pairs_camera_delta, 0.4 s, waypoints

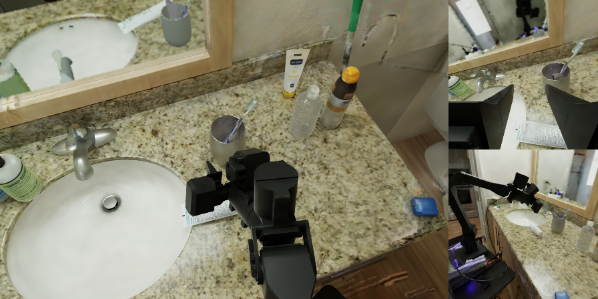R -5 28 639, -45 -51 74, 89 -16 43, 44. Camera 758, -1 -52 -85

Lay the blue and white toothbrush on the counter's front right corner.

position x=+14 y=-14 z=+22 rotation rx=+0.5 ry=-1.5 rz=+4.1 grip=-1
